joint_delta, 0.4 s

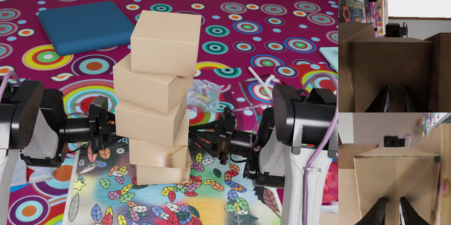R joints -9 128 49 78 -79 91, 414 -128 118, 33 94 0, -1 0 -100, 13. L joints -5 134 65 66 79 -89, 435 21 117, 9 -100 -1, 2 0 100, 14. Camera -249 5 714, 77 -9 -63, -7 -100 5

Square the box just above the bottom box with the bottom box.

R500494500495499500499 L500493502490502499499
